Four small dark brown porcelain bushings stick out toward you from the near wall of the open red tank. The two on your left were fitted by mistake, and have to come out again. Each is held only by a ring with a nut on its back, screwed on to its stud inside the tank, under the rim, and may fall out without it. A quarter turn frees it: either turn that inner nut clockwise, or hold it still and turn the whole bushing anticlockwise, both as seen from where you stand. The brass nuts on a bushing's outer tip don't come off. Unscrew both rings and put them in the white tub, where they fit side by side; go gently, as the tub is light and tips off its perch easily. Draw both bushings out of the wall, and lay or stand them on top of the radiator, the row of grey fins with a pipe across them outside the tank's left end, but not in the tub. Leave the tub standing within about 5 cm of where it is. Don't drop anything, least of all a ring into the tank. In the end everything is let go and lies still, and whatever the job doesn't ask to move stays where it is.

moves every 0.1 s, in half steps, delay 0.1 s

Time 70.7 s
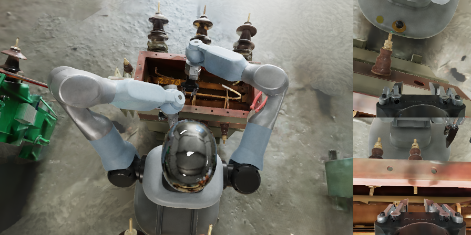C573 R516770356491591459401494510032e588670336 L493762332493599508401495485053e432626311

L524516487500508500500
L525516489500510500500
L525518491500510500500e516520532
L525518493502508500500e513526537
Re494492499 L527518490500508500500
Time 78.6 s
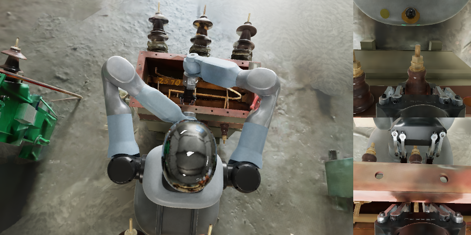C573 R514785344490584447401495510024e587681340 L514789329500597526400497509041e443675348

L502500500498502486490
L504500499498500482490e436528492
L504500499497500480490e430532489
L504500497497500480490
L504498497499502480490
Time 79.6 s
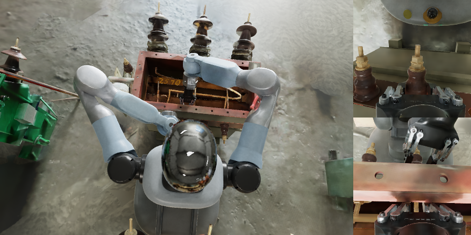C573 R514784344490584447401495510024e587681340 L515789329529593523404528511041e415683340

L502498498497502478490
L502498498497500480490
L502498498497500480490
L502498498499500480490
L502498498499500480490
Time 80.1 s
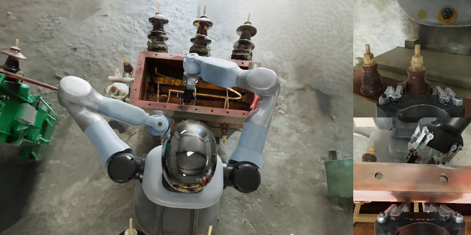C573 R514784344490584447401495510024e587681340 L516788329546586521411545511041e400688331

L502498498497500480490
L502496498497500478490
L500496500497500474490
L500496500496500470490
L502496500496500468490
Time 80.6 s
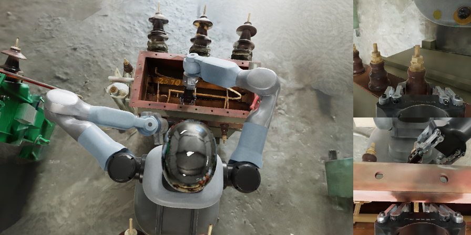C573 R514784344490584447401495510024e587681340 L517788329563575519423562510041e387693318

L500496500496500468490
L500496500497500466490
L500496502497500466490
L500496500495500464490
L500496500495500464490
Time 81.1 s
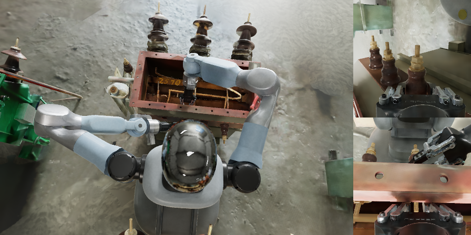C573 R514784344490584447401495510024e587681340 L518786328583553516445583509041e379698306

L498496502495500464490
L498496502495500464490
L499498504497500466490e523518537
L500498502497500466490e533520552
L498500502498502470490
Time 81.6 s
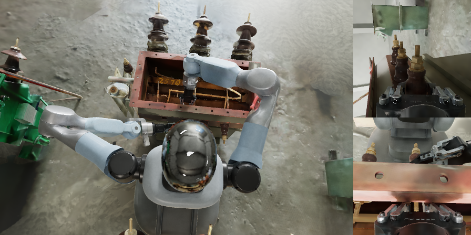C573 R514785344490584447401495510024e587681340 L518785328596524514475597506041e381704308

L498500502498502472490
L501500504497500476490e534524542
L501500504498500482490e536516546
L498502498501500492490
L497502496
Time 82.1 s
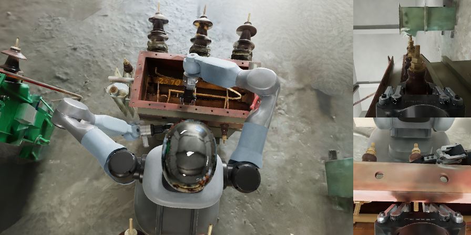C573 R514785344490584447401495510024e587681340 L518784328599503512497600504041e388710318

L499502490e517488524
L498502482e522484529
L496502470
L497502464
L498500470
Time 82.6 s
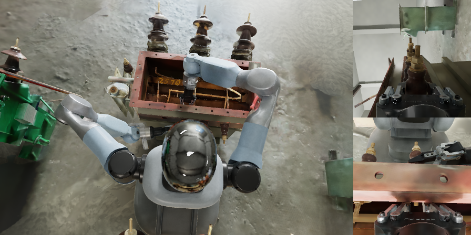C573 R514785344490584447401495510024e587681340 L517784324599502513497600505041e392709322

L499498474e515494518
L497498476e519492524
L501494476
L501492474
L502492467
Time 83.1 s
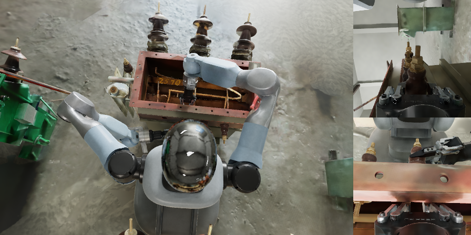C573 R514785344490584447401495510024e587681340 L516785319599503514496600505041e394709325

L502494482e516496516
L500494486e519494520
L502490486
L503490490
L503490490
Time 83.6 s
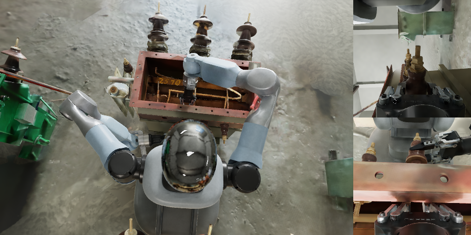C573 R514785344490584447401495510024e587681340 L516786315599504513496600504041e396709327

L502490488
L502490488e512496511
L501492490e514496512
L503492490
L503490494
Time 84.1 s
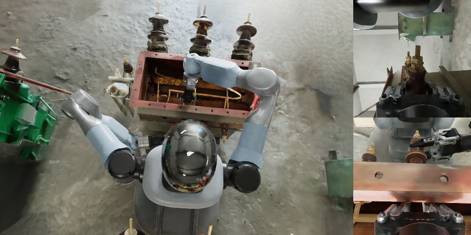C573 R514785344490584447401495510024e587681340 L516786312599504513496600505041e398710328

L503490492
L502492488
L502492488
L502490488
L503490490
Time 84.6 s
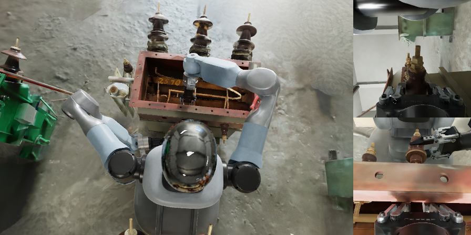C573 R514785344490584447401495510024e587681340 L516786310599503513496600505041e398710328

L501492492
L501492496
L502492498
L502492500
L502492500
L502492500
L502494500
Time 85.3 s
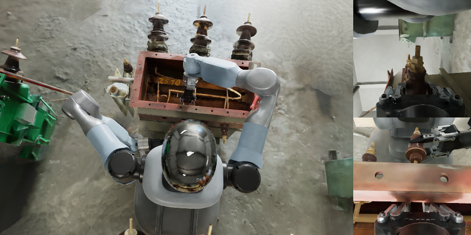C573 R514785344490584447401495510024e587681340 L516786309599503513496600505041e398710328

L500496500
hold
hold
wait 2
R498500502502500500490 L494490501500496498490
R497502506504500499490 L486480500499492496490
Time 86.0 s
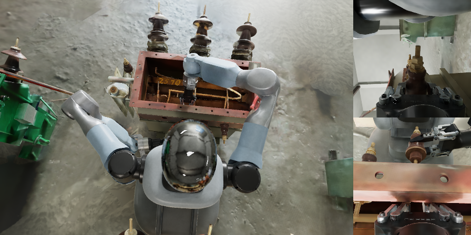C573 R514785344490584447401495510024e587681340 L516785309599502513497600505041e397710327

R497502508508500499490 L480478499497492496490
R497502510508500499490 L480478499497490496490
R498500512508502499490 L480478501499490496490
R498502514508502499490 L482478498499490494490
R498500514508500501490 L480480499497490494490
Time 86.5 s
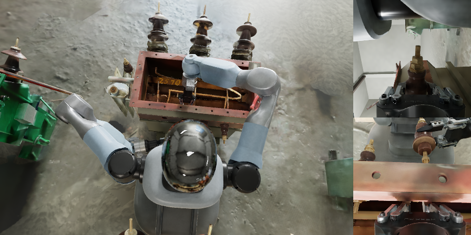C573 R513785345491587451401495510024e587680339 L511779310598498522501600504041e392709322

R498500512506500501490 L488488498498494498490
R498498512508502499490 L488488500500494498490
R498498514510502499490 L484482502499492496490
R498496514510500501490e512502496 L478478503497490496490e471494464
R498498514510500501490e512504496 L480478501497490496490e468494460
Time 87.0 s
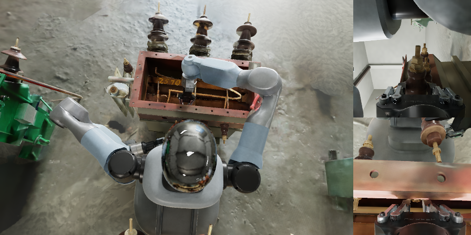C573 R513786347492589456401495509024e587679339 L507774310596495529504600504041e388708317

R495500511508502501490 L480480505497490494490
R495500509508502499490 L482478504499490494490
R498498514510502499490 L482480502499490496490
R496496515510500501490 L482480502497490496490
R496496513510500501490 L480480505497490494490e477494461
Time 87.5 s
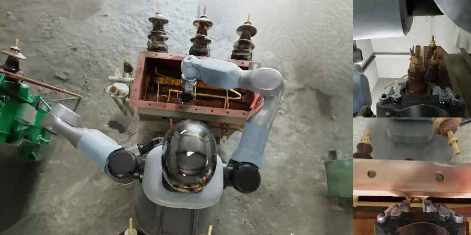C573 R513786348492592462401495509024e589678338 L502768311592491537508600503041e382707309

R498496512512500500490 L481480507497488494490e476494457
R498494512512500500490 L481480509497488496490
R496494513512502498490 L481478507497490496490
R496494513512502498490 L481478507499490494490
R496494513510500501490 L485482506499490494490
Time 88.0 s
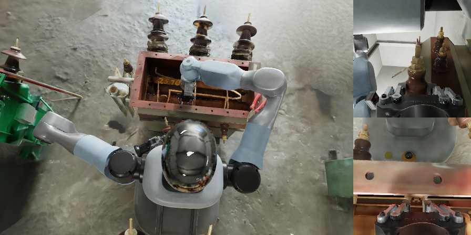C573 R512785350493595470401495509024e590676337 L497763313588488546512599503041e377705301

R497494510510500501490e510500497 L483484508497490496490
R498492512510502501490 L481482511497490496490e485490466
R495492509510500501490 L481480511497490494490
R497492510510500499490 L481478511497490494490
R496490513512500500490 L481482511497490494490
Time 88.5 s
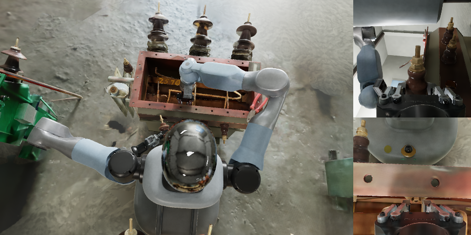C573 R512784351493597477400495508024e591674336 L492758315583485554516599503041e374703294

R496490515512500500490 L480480513497488494490
R497492508508500501490 L485486510497492496490
R497492510508502501490 L485488510497492496490
R498492512508502501490 L484486514497490496490
R498490512508500499490 L482484517497490494490
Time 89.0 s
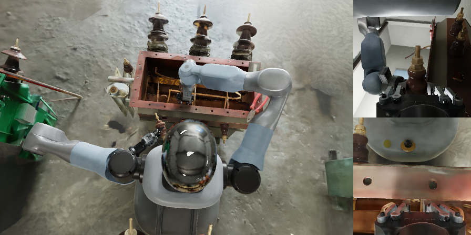C573 R511783352493598483400495508024e592672336 L488754318577483561520598503041e372701288

R498490514510500499490 L480482517497490494490
R498488514510500501490e510500497 L480484517497490494490
R497488510508500501490e512502496 L480484517495490495490
R497494508506502501490 L487488512497494496490
R499494510506502501490 L488490514497494496490e499494492
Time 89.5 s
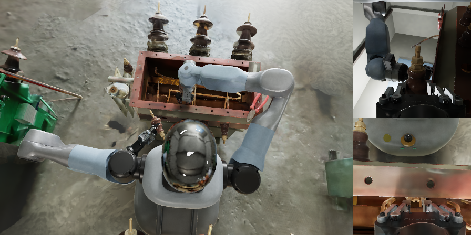C573 R511780353494599489400495507024e593671335 L483750322571481568524597502041e370699282

R500492514508500501490 L486490518497492494490e499494494
R498488518510500501490 L483488520497492494490
R496486517510500501490 L480488519495492493490
R498486518510502501490 L481488521495492495490e497492480
R498488518510502501490 L483486520497492494490
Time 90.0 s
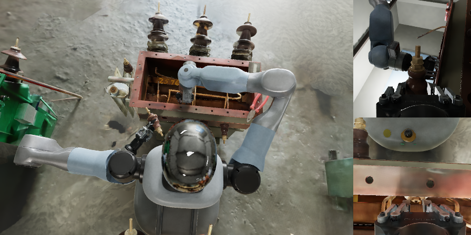C573 R511779355494600495400495507024e594669334 L478748326565480573529596500041e369697276

R498488518510500499490 L483486522497492492490
R498486518508500499490 L483490522495492493490e496496454
R499486520508500501490 L483492524495492495490e494496438
R501486522508500501490 L481494523495492495490
R499486520508502501490 L483494522495494493490e498498442
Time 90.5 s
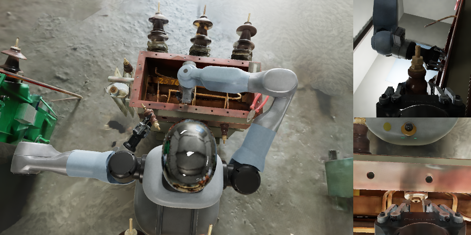C573 R511777357495600500400495507024e594667333 L474745332559479578534594500041e368696269

R499486520508502501490 L483492520495494493490e499498430
R499486520508500501490 L481488527495494493490
R499486522506500501490 L483488526495496493490
R499486520e504502499 L481490525495494495490e503496461
R499486522506502501490 L483494524493494495490
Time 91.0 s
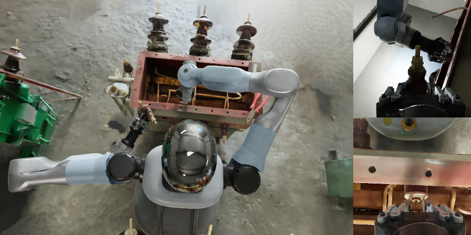C573 R511774360495600504400495506024e594666333 L469743338554480582540592497041e369696255

R499488522506502501490 L483494522493496495490
R501488520 L483494522495496495490
R500490516 L488496516497496496490
R500488518 L490498515496498497490
R500486518504502499490 L487496520493500495490
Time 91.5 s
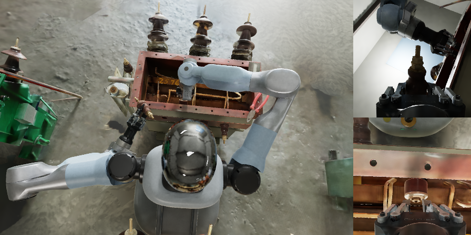C573 R512773362495600506400495506024e595666332 L465742343550481585544590494041e370695249

R499484520 L483494522493498493490
R499484520504500501490 L483494524493498493490
R498486518 L483496522493498495490e508500467
R499486520506502501490 L481494523493498495490e509502464
R498488516 L488494516
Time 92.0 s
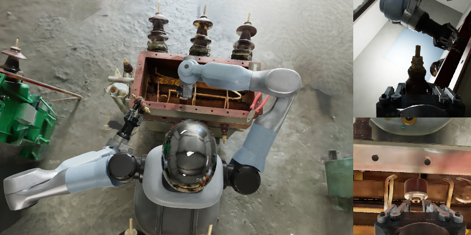C573 R512770365495600507400495506024e595665332 L461742348548485587548587489041e371694242

R498488516506498501490 L490492517497500496490
R498488516506496503490 L487496522493500495490
R496486519506496503490 L483494524493498495490
R496486517506496503490 L483496522491498495490
R496486519506494503490 L485496522491500495490e509502475
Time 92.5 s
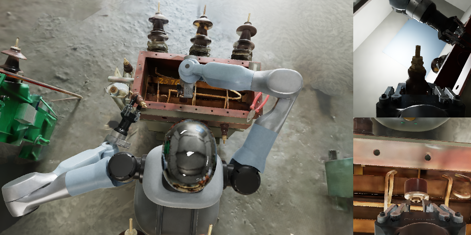C573 R512768367494599510400494504024e596664331 L457741353546487588552584485041e372694238

R496486519506494503490 L483494522493500495490
R494486519509494505490 L481492525493500493490
R492486517511492507490 L481494525493502493490
R494488515509492507490 L481496525493502495490
R494488515509492505490 L479498525491500495490
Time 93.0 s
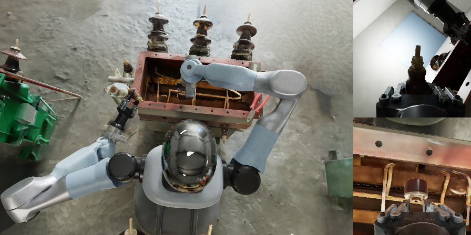C573 R511766369490598515401491496024e598664330 L453740359546491589557580479041e374694234

R494488517509490505490 L479498523491500495490
R492488515509490505490 L483498520493502495490
R492488515509492505490 L483500522491502495490
R490488515509492507490 L481500525491502495490e503506492
R490488515509490507490 L479496525491502495490e503508492
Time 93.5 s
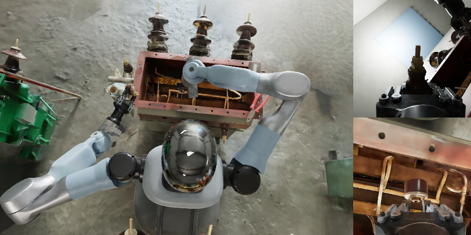C573 R509765371485597520402487487024e600664329 L449740365546497589560575472041e374694233

R490490515509490505490 L477494525491502495490
R490492513509490505490 L479494525493502495490
R491492511509492505490 L483496522493502495490
R491492511507492505490 L485498522493504495490
R487492512507490507490 L485494524493504495490
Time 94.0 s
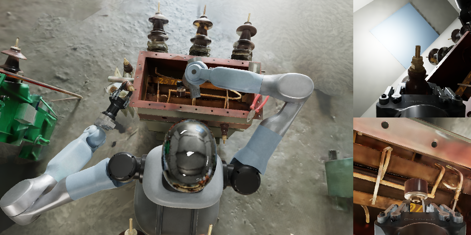C573 R507763374480595524404485478024e603665327 L444740370547502588563569465041e374694232

R488492516509490507490 L481496527491504495490
R490492513509490505490 L481494527491504495490
R487490512507490505490 L481494527491504493490
R489492512507492505490 L485494522493504495490
R490492513507492505490 L485494522495504495490
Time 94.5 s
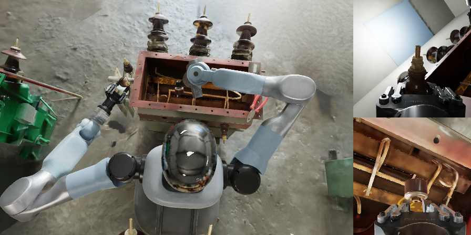C573 R505762376473592527407483468024e605666327 L440740376550507586565562457041e374694234

R487492512507490505490 L483494524493506493490
R488490514509490505490 L481496527491506493490
R488490514509490505490 L480494529491504495490
R487492512507490505490 L482494529491506495490
R489494512505492505490 L485494520495504495490
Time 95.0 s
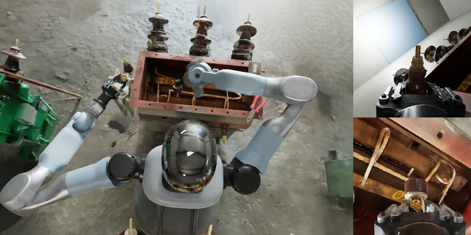C573 R502760378468590530411482458024e607668326 L436741381554512583566554449041e372695238

R489492512507492505490e501490496 L483494522495504495490
R488490514509490505490e499486496 L485498522491506493490
R490490515508490503490 L482494529491506493490
R488490514506488503490 L478496529491506493490
R488490516507488505490 L478496529491506493490
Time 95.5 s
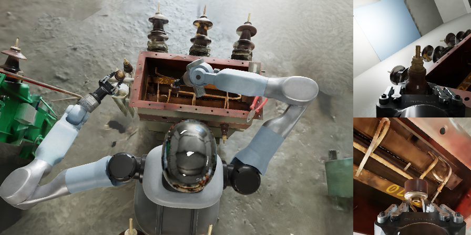C573 R499759379462587530416481449024e608667325 L433741386559516579567546441041e371695243

R492492513506494503490 L485494520496504497490
R492492513506494503490e496484497 L485494520496504497490
R488490514507490505490e494480497 L485496524493508493490
R490490517508488503490 L480496531491508493490
R490490517508488503490 L478496531491508493490
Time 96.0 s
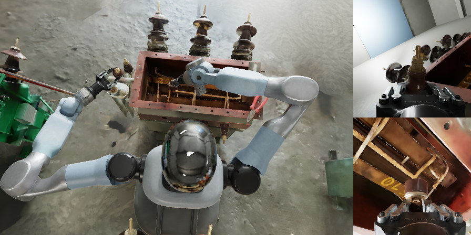C573 R496758380456585530422481440024e607666325 L430742391564519574565538434041e369696250

R488490514507490505490 L479496527491506493490
R486490514507488505490e492484499 L479498527491506493490
R484488516506486503490e488476498 L479500527491508491490
R489486520508488503490 L480500531491510491490
R486486518508488503490 L478502531491510491490
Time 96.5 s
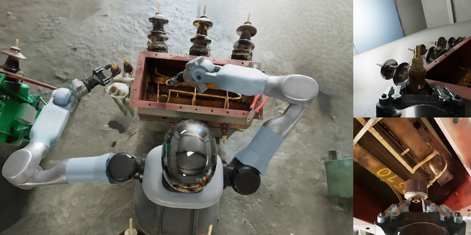C573 R492756382450582528431482430024e606664325 L426744396571522567562526426041e368696260

R490490513506490503490e490480497 L481500525493506493490
R488492514506490503490e484476498 L481504523493506493490
R488488518508486501490 L485508522489510491490
R484486518508484503490 L483512526489512491490
R484486518508486503490 L479514527489510491490
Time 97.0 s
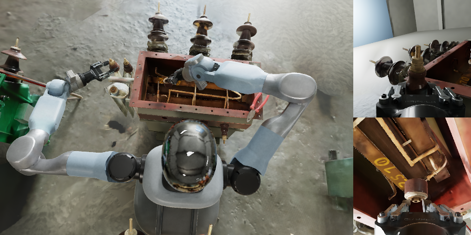C573 R488754384445579526440484422024e604661325 L423746401578522558556515419041e369696272

R490492513504492501490e484476498 L482510519493506495490
R487490512504490501490e478470499 L486512516493506495490
R488486516508486501490 L490516515491510493490
R486484518508486503490 L491520521489512491490
R484486516508484503490 L487520522489512491490
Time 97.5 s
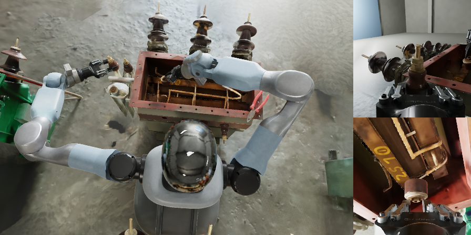C573 R484752385441578522450487414024e600658326 L422750405584522549549504413041e371697285

R490490513506490501490e482482500 L488514516494506497490
R489492512504492501490e478478501 L491518511
R489488512506488499490 L497520506
R488486518506488501490 L503526508
R488486516506488501490 L503522508
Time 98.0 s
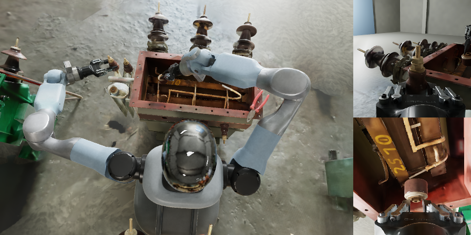C573 R481751386438576518460490409024e596655327 L421755407587522545546500411041e373699294

R490488515506488501490 L501520508
R491492511504492501490 L501512506
R493494511504494499490 L501512504
R491494509504490499490e482494504 L501512504e509496519
R489492512504488499490 L501514504e509494521
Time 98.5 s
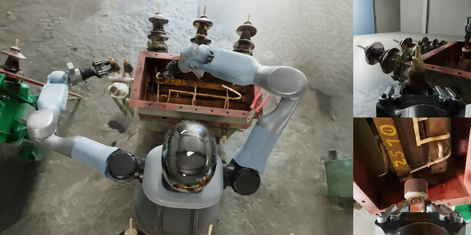C573 R478749387437576515468492405024e593655328 L421761409586522545546499411041e375700297

R492488515504490499490 L501510504
R492488515504492501490 L499504506
R494490513506492501490 L499506504
R495492511504494501490 L500508502
R493494507502494500490 L500506502
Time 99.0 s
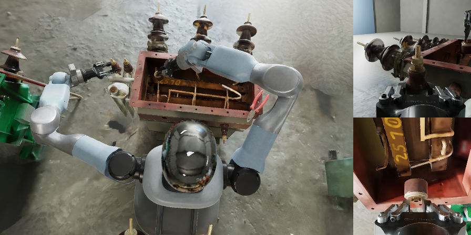C573 R476747389436576511476494403024e590654329 L421764409587522545546499411041e376700300

R493494509504492499490 L500504502
R493494509504492499490e499512508 L500504502
R495492511504492499490e501514508 L500504502
R491490509502492502490 L500504502
R491490511504492501490 L500504502
